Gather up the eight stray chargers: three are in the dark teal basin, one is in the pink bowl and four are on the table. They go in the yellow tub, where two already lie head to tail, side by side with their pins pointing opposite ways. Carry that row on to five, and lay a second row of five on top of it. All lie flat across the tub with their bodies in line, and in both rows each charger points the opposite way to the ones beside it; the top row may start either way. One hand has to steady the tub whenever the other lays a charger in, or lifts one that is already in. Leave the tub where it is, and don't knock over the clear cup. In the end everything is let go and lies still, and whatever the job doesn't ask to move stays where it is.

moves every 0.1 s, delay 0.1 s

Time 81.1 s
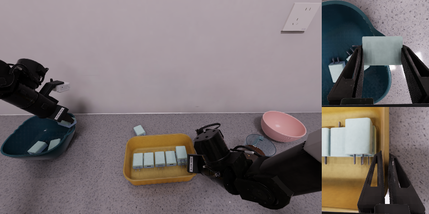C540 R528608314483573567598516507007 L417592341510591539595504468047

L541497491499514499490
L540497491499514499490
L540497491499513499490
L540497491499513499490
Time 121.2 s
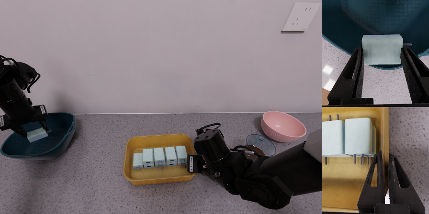C540 R528608314484573567598516507007 L398592326486599507579507561047

L535493496496520497490
L536497496496520497490
L536499497497520496490
L535499496497520496490
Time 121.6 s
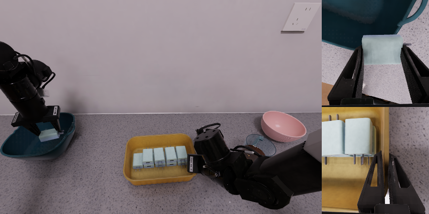C540 R528608314484573567598516507007 L409591325491599505591507540047

L534498495498520497490
L535499495499520497490
L536498495500520497490
L535498495500520497490
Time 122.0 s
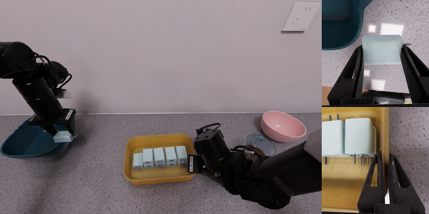C540 R528608314484573567598516507007 L424591323497600503600503509047

L535498495500521497490
L535499496500520497490
L536500496500520496490
L536500496501520496490
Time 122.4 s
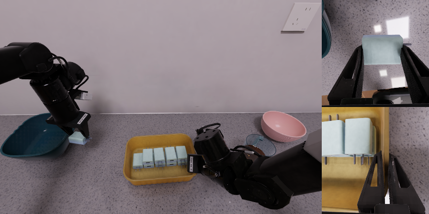C540 R528608314484573567598516507007 L437591321502600503598499481047

L535501495501520497490
L535500495501521497490
L535501495502521496490
L535502496502520496490
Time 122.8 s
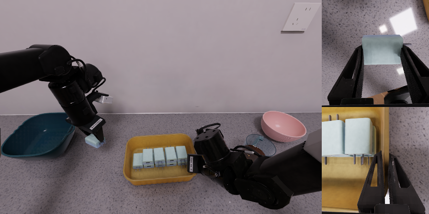C540 R528608314484573567598516507007 L450591320507600503588495453047

L534504494501520497490
L533504495502520497490
L532505496502520496490
L528505496502520496490
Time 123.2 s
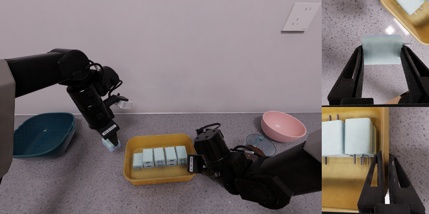C540 R528608314484573567598516507007 L463592318512599503571493430047

L525506496503520497490
L522506497503519497490
L520507496503519497490
L517508497503519496490
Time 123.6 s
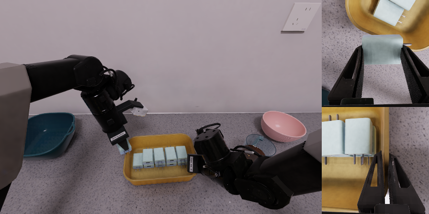C540 R528608314484573567598516507007 L471594317516599502552494415047

L515509497503519496490
L512508498504519497490
L510509498504519497490
L506505498502511498490
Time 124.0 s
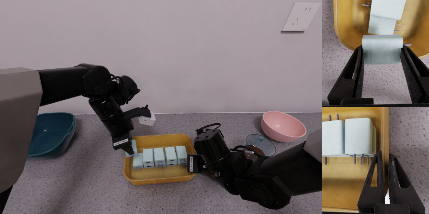C540 R528608314484573567598516507007 L477598317521598502526497403047

L503504498502507498490
L503505499503509498490
L502504498501507499490
L501504499500503499490
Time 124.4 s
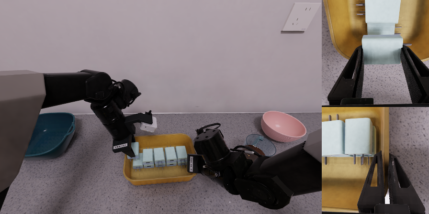C540 R528608314484573567598516507007 L478601317524597502510500400047

L500506501
L498507501
L498506500
L499503500
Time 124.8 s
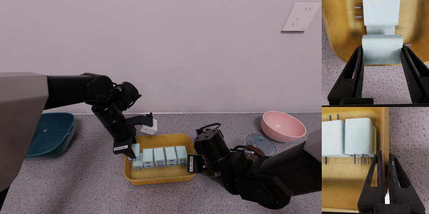C540 R528608314484573567598516507007 L479603316525597502507500400047

hold
hold
hold
L501501501
L502504500
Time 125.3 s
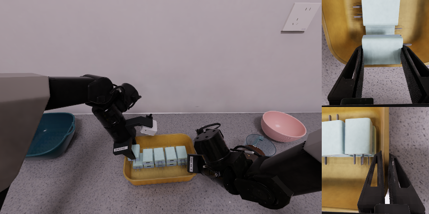C540 R528608314484573567598516507007 L479604316525597502507500400047

L502506500
L501508499
L501507499
L501507499
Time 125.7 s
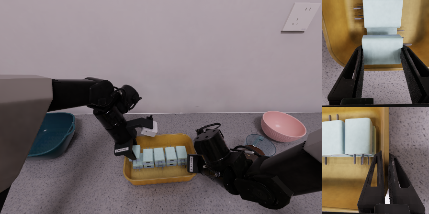C540 R528608314484573567598516507007 L479606317525597502507500400047

L501508499
L502509499
L501506499
L502506499
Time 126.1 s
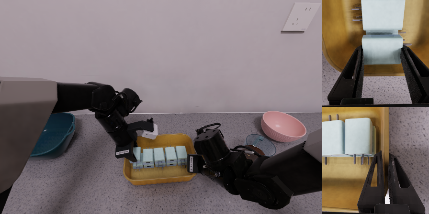C540 R528608314484573567598516507007 L479608317525597502507500400047

L502507499
L502506499
L501505499
L501504500
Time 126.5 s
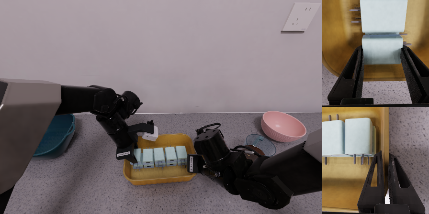C540 R528608314484573567598516507007 L480610317525597502507500400047

L501503499500500500516
L501502499500500500516
L500501499500500500513
hold
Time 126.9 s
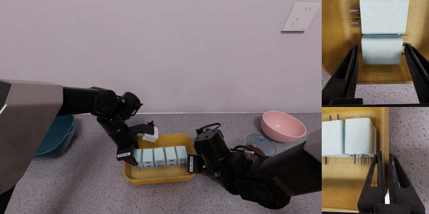C540 R528608314484573567598516507007 L480612317525597502507500400061

hold
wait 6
L500485500500498499500
L500469500501496499500
L500469501502497499500
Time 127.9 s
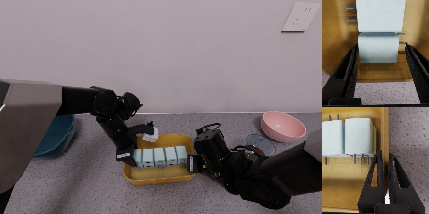C540 R528608314484573567598516507007 L479610316525597501510498400061

R500500500500500500516 L498469500504495497509
R500500500500500500516 L495470496503493496509
R500500500500500500510 L489468492503492496505
L485468491504491496500
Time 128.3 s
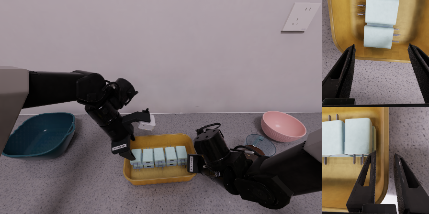C540 R528608314484573567598516507021 L478597315529595507518502402069

R500484499500498499500 L480473489503490496500
R500467499499495498500 L478475487503490495500
R501456500500492499540 L477479487503490495500
R503455500500490499540 L477481486502491495500
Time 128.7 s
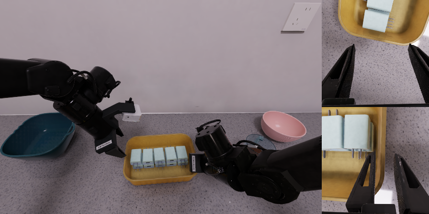C540 R529603312484576564599512511029 L471587311533593516531505405070

R510462495499490497533 L478484487502491495500
R513464493500490497514 L479487488502490495500
R516467491500490497505 L481489489502490495500
R519469490499490498500 L483491490502491495500
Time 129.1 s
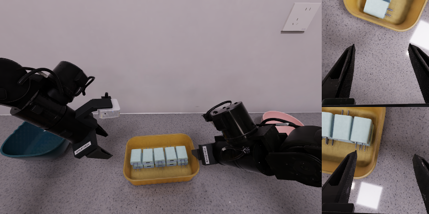C540 R534589310479578559596506526069 L464581306538590523544505410070

R519474490499490498500 L485492491502491495500
R518478492500492498500 L487494492502492495500
R512485494500495499500 L491496495502495496500
R510489495500495499500 L492497496501495497500
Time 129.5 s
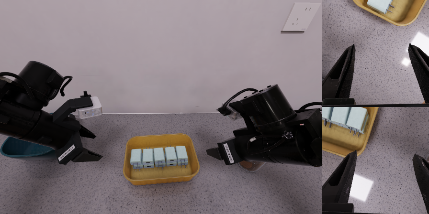C540 R541581306475580554592503538070 L459578303541586530554503416070

R509491494500493499500 L493497496501495496500
R509491495500494499500 L493497496501495497500
R507493496500496500500 L494498497501496498500
R505494497500497500500 L495498498500497498500
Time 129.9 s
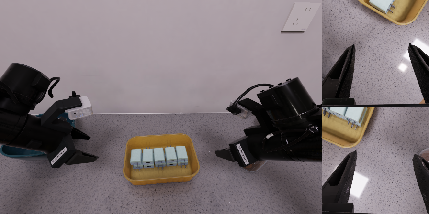C540 R544579304473581552589501546070 L456577302543584533559502419070

R505495497500497500500 L495499498500497498500
R505495496500497500500 L495499498501497498500
R506494496500497500500 L496498497
R505495497 L496498498500498499500
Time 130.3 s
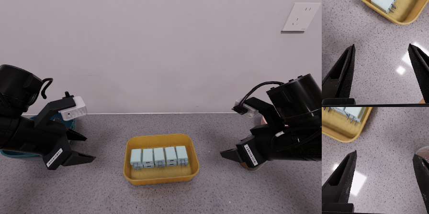C540 R546577303471582550587500550070 L455577301544583535562501421070

R502497499 L498499499
hold
hold
hold
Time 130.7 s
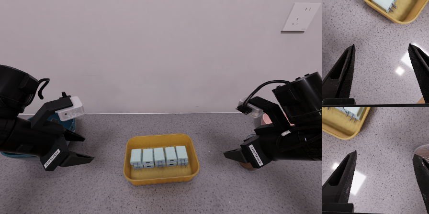C540 R548576302471582550586500550070 L454576300544583536563500422070

hold
hold
hold
hold
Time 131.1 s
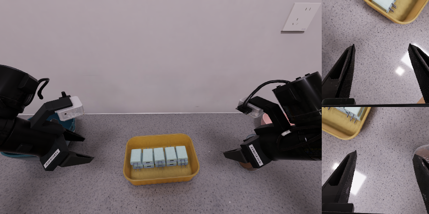C540 R547576302471582550586500551070 L454576300544582536563500422070

hold
hold
hold
hold
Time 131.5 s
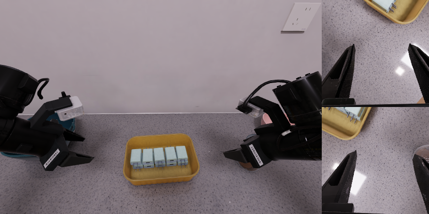C540 R547576302471582550586500551070 L454576300544582536563500422070

hold
hold
hold
hold
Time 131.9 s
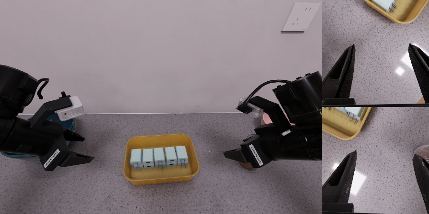C540 R547576302471582550586500551070 L454576300544582536563500422070

done
